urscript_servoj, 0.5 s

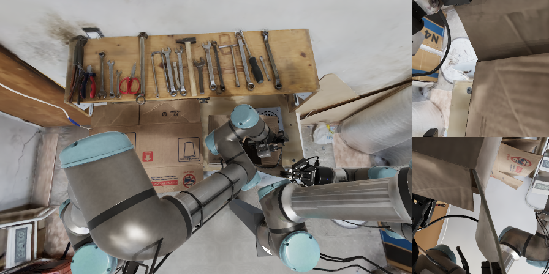R joints 12 -65 132 -67 -71 -198, 232 -339 252, 12 99 1, -94 12 -31, 4. L joints 27 -52 100 -163 -114 -70, 350 -326 201, -18 -54 -82, -9 84 -53, 88. Camera 216 -36 1024, 22 -1 -97, -5 -100 0
servoj([0.2147, -1.1338, 2.2996, -1.1614, -1.2392, -3.4556]) # right
rq_move(243) # right
servoj([0.4737, -0.9130, 1.7369, -2.8426, -1.9929, -1.2283]) # left
rq_move(0) # left

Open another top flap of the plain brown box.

rq_move(255) # right
servoj([0.4454, -0.8778, 1.4584, -2.6184, -1.9682, -1.2670]) # left
